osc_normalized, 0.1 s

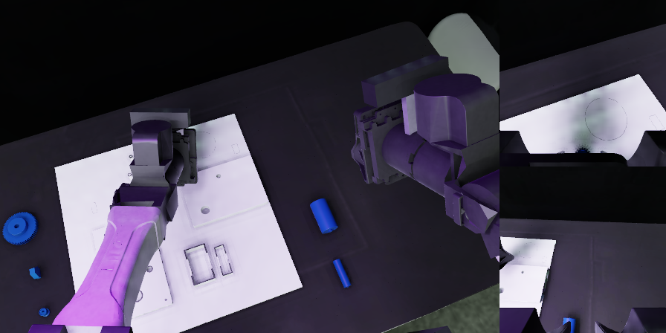R 340 -248 230, 76 1 -65, 0 -100 0, 28. L 532 4 32, 69 -32 -65, -42 -91 1, 42. Camera 157 10 761, 39 -16 -91, -40 -92 -1

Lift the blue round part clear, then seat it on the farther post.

[0.000, 0.000, 0.000, 0.000, 0.000, 0.000, 0.24, 0.001, -0.002, -0.005, 0.000, 0.000, 0.000, -0.06]
